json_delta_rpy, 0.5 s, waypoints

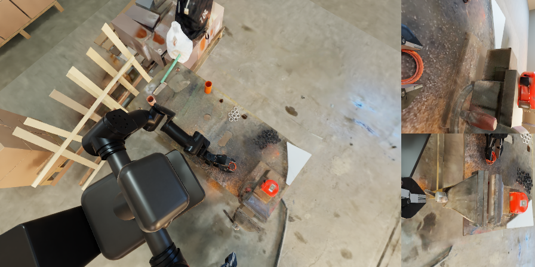R 127 -414 235, 56 19 -80, 32 -95 0, 0. L 382 -110 27, 55 -66 -51, -77 -64 1, 47. Camera 205 -24 1034, 12 19 -98, 85 -52 0

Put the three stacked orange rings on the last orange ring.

{"right": {"position": {"x": 0.0, "y": 0.2, "z": -0.1}}, "left": {"position": {"x": 4.5, "y": -3.0, "z": -4.8}, "rotation": {"roll": -0.1, "pitch": -0.4, "yaw": 0.1}, "grip": 0.04}}
